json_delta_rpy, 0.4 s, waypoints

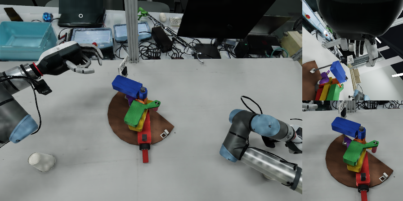R 401 -742 64, 47 -16 -86, -33 -95 0, 78, tips -28 92 199, -27 184 198, -52 159 185, -19 106 114, -62 116 85. L 631 133 366, -32 -87 37, -93 37 7, 59, tips -66 -93 182, -64 -171 185, -84 -159 173, -37 -102 119, -79 -117 77. Camera 186 -29 844, 50 -7 -86, -6 -100 5

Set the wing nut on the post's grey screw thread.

{"right": {"position": {"x": 12.4, "y": -2.4, "z": -24.9}, "rotation": {"roll": 0.1, "pitch": 0.0, "yaw": -0.1}, "grip": 0.82, "thumb": {"thumb_x": -0.1, "thumb_y": 0.7, "thumb_z": -0.2}, "index": {"index_x": -0.2, "index_y": -0.8, "index_z": -0.1}, "middle": {"middle_x": 0.0, "middle_y": -0.2, "middle_z": -0.1}, "ring": {"ring_x": 0.1, "ring_y": 0.1, "ring_z": -0.1}}, "left": {"position": {"x": 0.1, "y": 0.1, "z": 0.1}, "rotation": {"roll": 0.0, "pitch": 0.0, "yaw": -0.1}, "grip": 0.58, "thumb": {"thumb_x": -0.1, "thumb_y": -0.5, "thumb_z": -0.2}, "index": {"index_x": 0.0, "index_y": 0.7, "index_z": -0.2}, "ring": {"ring_x": 0.2, "ring_y": -0.1, "ring_z": -0.2}}}
